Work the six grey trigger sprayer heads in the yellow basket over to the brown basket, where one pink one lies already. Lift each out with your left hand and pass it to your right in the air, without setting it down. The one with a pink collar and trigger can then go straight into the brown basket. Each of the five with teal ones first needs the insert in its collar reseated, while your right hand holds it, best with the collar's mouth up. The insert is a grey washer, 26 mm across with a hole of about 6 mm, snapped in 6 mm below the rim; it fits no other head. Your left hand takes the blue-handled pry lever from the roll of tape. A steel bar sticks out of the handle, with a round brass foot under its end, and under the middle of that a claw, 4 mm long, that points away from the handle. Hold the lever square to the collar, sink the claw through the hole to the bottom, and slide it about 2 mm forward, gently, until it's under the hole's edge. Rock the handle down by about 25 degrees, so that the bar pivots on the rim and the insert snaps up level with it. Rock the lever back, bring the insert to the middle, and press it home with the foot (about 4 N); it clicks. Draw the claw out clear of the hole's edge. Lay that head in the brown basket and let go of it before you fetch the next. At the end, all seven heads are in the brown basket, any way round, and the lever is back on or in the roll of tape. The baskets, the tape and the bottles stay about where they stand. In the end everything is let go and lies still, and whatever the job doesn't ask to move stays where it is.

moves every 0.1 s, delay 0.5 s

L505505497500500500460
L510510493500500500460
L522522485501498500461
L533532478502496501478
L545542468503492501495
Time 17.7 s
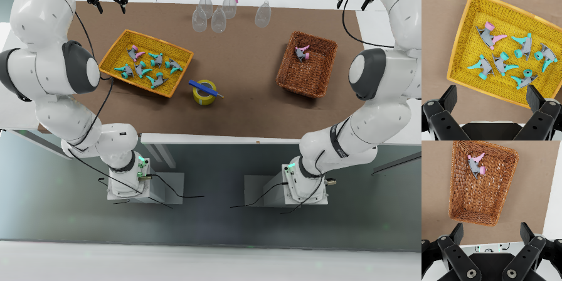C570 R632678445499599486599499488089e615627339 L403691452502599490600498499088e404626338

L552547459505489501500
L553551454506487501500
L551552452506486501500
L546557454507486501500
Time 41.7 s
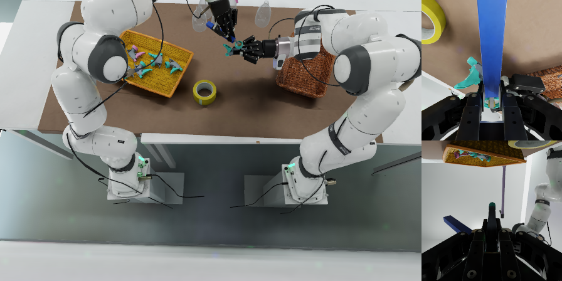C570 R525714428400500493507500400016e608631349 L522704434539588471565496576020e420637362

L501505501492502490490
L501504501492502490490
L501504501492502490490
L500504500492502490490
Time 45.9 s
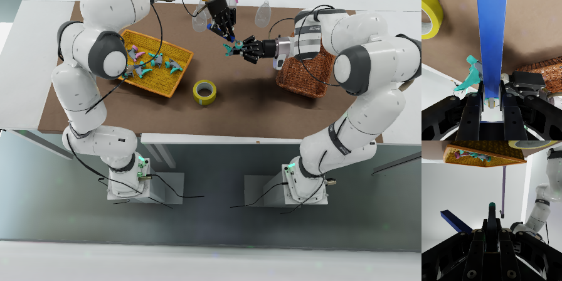C570 R525714428400500494506500400016e608631349 L522704435543583465567496574020e419638365

R499498500 L497504500503496504490
L497503500502496503490
L497502501502496503490
L496500501502497502490
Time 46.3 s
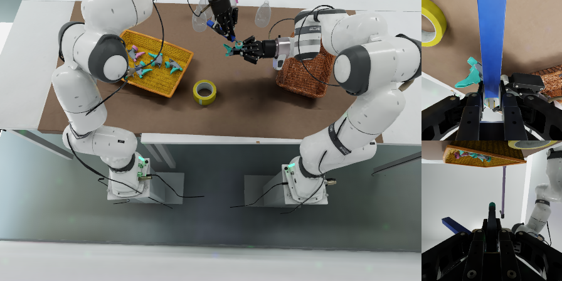C570 R525714428400501494506500400016e608631349 L522703435536589472567496574020e421637363

L497498500
L497497499
L497497499
L497498499
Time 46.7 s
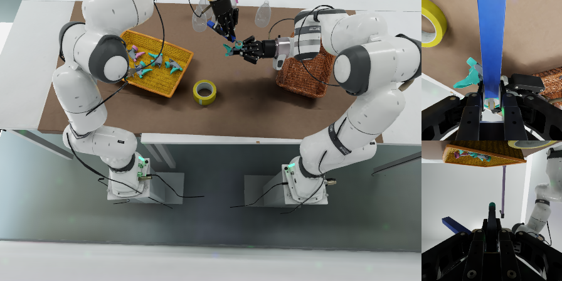C570 R525714428400500494506500400016e608631349 L522704435535590473566497575020e421637362

L497499499
L498499499
L498499499
hold
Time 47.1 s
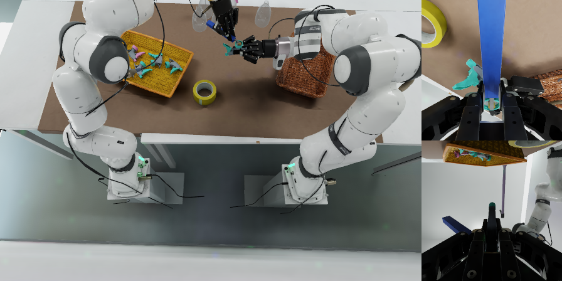C570 R525714428400500494506500400016e608631349 L522704435535590474565497576020e421637362

hold
hold
hold
hold
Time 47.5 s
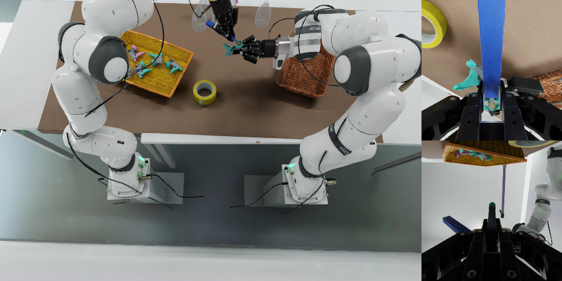C570 R525713428400500494506500400016e608630348 L522704435535590475565496576020e421636361

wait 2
L501497500
L501494500498500499490
L501494500
L501494500
L500495500
L500495500
L500496500
L501497499
L501498499
L502500500
L503501500
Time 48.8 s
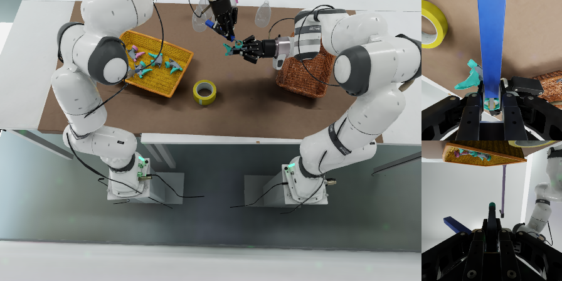C570 R525713428400500494506500400016e608630348 L522703435534591476564496576020e421636361

L503501500
L503501500
L502501500
hold
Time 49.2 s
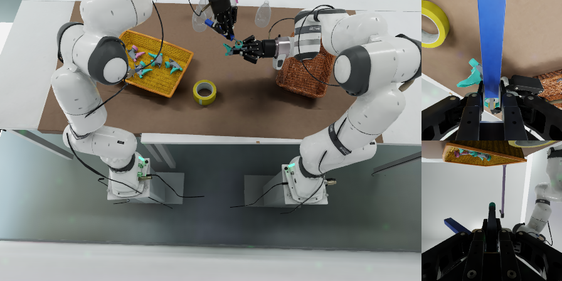C570 R525713428400500494506500400016e608630348 L521702435534591475565497576020e421636361

hold
hold
hold
hold
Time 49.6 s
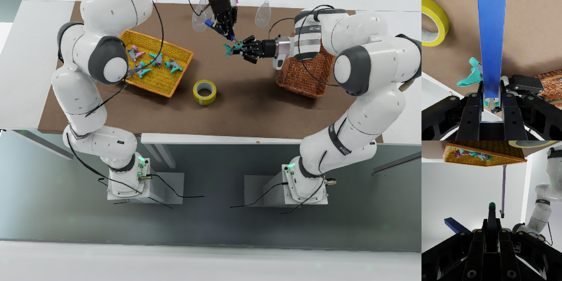C570 R525714428400500494506500400016e608630348 L521702435535590474564497576020e421636361

L500490497
L499480495
L492475477
L485474459
L476489437
L466505421503499503490
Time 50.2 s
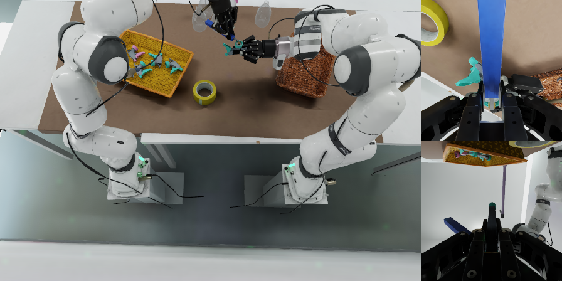C570 R525714428400500494506500400016e608630348 L522702435535590474564497576020e421636361

R508501500 L461536421504499504490
R517502501 L460560429506498504490
R537503502499500499490 L463580444506498503490
R553503502498499499490 L466591455506498502490
